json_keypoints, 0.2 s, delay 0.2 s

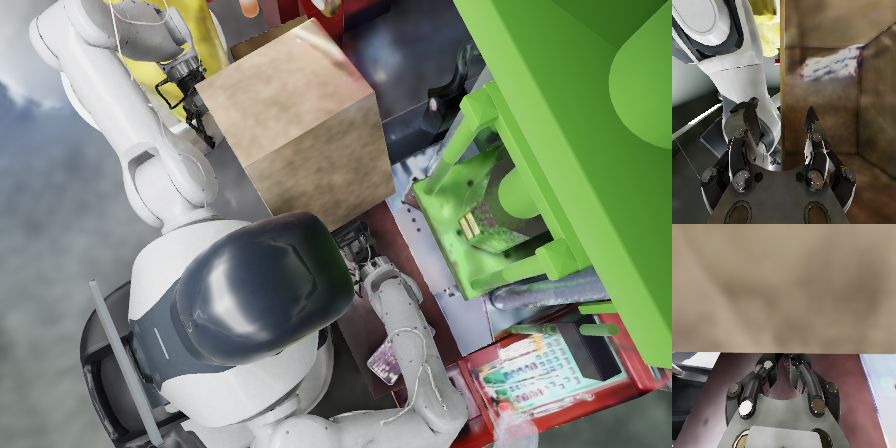R 262 141 154, -14 96 -26, 99 14 0, 0. L 109 370 321, 11 -94 -32, 99 11 0, 58. Camera 149 -91 1691, 7 14 -99, 90 -43 0
{"right": {"points": [278.4, 26.5, 185.6, 252.0, 139.8, 154.2, 271.8, 142.6, 154.2]}, "left": {"points": [96.2, 482.9, 359.6, 147.5, 374.4, 320.7, 70.3, 365.6, 321.1]}}

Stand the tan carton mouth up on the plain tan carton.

{"right": {"points": [278.5, 26.6, 185.8, 252.2, 139.7, 154.2, 272.0, 142.6, 154.2]}, "left": {"points": [101.4, 454.6, 333.1, 136.8, 340.4, 307.5, 90.8, 335.5, 307.8]}}
